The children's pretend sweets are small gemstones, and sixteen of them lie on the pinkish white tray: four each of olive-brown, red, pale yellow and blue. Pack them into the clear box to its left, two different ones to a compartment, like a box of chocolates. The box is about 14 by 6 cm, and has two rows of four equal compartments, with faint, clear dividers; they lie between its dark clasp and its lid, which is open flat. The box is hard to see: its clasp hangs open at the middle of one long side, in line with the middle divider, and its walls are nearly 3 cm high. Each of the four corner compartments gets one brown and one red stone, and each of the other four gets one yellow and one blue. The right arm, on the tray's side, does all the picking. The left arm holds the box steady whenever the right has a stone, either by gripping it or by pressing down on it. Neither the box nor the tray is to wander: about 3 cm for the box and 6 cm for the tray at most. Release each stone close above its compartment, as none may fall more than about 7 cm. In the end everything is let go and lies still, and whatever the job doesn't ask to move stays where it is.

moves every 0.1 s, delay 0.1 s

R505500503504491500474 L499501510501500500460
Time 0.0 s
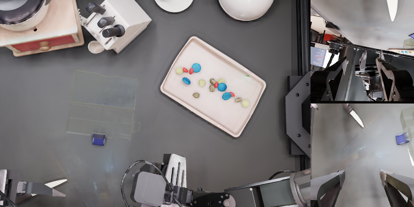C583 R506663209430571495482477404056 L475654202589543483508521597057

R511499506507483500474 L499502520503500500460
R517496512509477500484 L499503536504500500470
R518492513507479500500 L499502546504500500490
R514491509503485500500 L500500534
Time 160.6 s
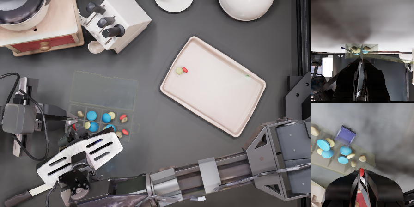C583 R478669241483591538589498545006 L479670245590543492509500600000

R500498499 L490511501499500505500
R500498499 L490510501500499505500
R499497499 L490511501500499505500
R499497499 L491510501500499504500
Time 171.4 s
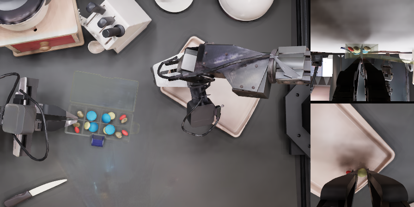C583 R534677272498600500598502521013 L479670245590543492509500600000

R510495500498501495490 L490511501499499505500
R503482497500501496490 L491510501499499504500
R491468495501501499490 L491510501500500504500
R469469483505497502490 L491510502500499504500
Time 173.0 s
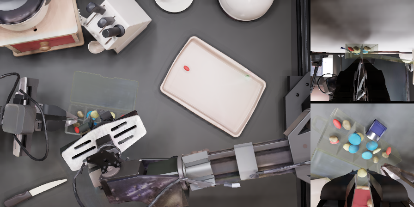C583 R488667247482591536589499546013 L479670245590543492509500600000

R497506499 L491510502499499505500
R499505499 L490511501500499505500
R499505500 L490511501500500505500
R499505499 L490511501499500505500
R499505499 L490511502499499505500
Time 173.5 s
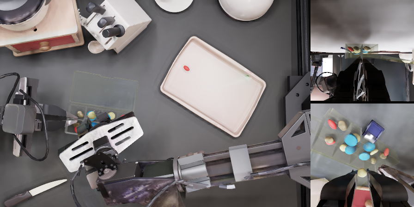C583 R487668247481591537589499546013 L479670245590543492509500600000

R499505499 L491510502500499504500
R499504500 L491510501500499504500
R500506499 L490511502499499505500
R500505500 L491510501499499504500
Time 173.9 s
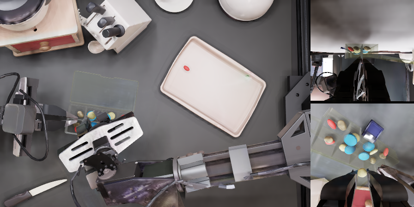C583 R487668247481591537589499546013 L479670245590543492509500600000

R500505500 L490510501499499505500
R501506500 L490510501500499505500
R500505500 L490511502500499505500
R500506499 L490511501499500505500
R501506500 L490511501499500505500
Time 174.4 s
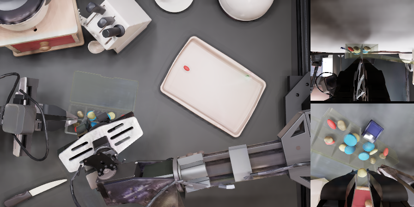C583 R487668247481591537589499546013 L479670245590543492509500600000

R500505499501500500514 L490511501500500505500
R500505500501500499510 L491511501500499505500
R500506499500500499507 L491511501499499505500
R501507500 L490511501499499505500
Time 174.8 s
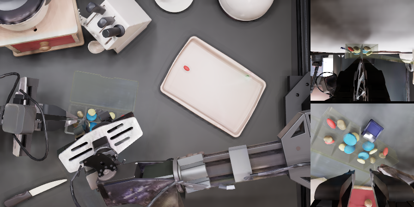C583 R486667247481591538589500546022 L479670245590543492509500600000

R500506500 L490511501500499505500
R500505500 L490511502500499505500
R511503503499500498500 L490511501500499505500
R521499506499499498500 L490511502499499505500
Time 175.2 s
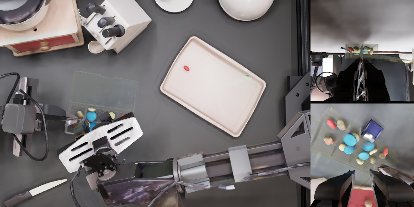C583 R487668247481591538589499546022 L479670245590543492509500600000

R537495512496496497500 L490511501499499505500
R547491517493494495500 L490511501500500505500
R559497522491493494500 L490511501500500505500
R567504526490492492500 L490511502499499505500
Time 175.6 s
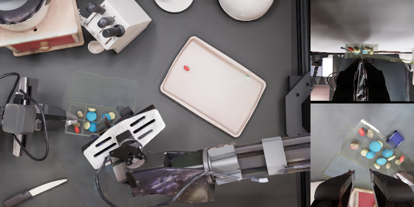C583 R499666249483593531585498553022 L479670245590543492509500600000

R569509525489491492500 L491511501499499505500
R571512524489491491500 L491510501500500504500
R565514521489492491500 L491510501500500504500
R559517519488492490500 L491510501499499504500
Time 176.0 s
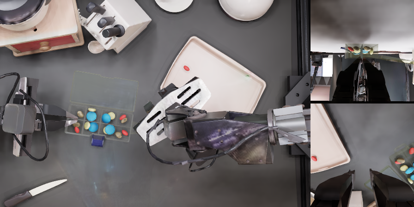C583 R522667257488598518576497565022 L479670245590543492509500600000

R546517514489493490500 L491510501499499504500
R536516511489494491500 L490510501499499505500
R526514506492495492500 L490510501500499505500
R521512505493497493500 L490510502500499505500
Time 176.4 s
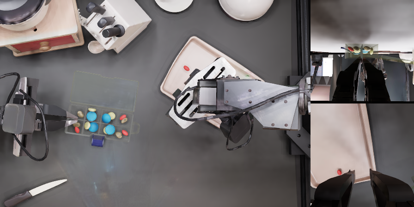C583 R536670261496600505568499574022 L479670245590543492509500600000

R514509502496499495500 L491510501500499505500
R510508501497501496500 L490511501500500505500
R508507502499502497500 L490511501499500504500
R507507502499502497500 L490511502500499505500
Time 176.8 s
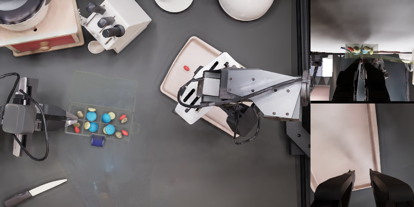C583 R539671262498600501565500576022 L479670245590543492509500600000

R506506502499502498500 L491510501499499504500
R506507502 L490511501499499505500
R506507502499501497500 L491510502500499505500
R507507502499501497500 L490510501500500505500
R506506501499502498500 L490511502499499505500
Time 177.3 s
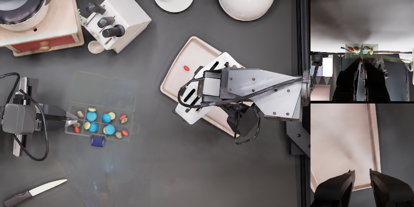C583 R539671262499600501565500576022 L479670245590543492509500600000

R506507501499502497500 L491510502499499504500
R506507502499502497500 L491510501500500504500
R506507502499502497500 L490510501500500505500
R505507502 L490510501499499505500
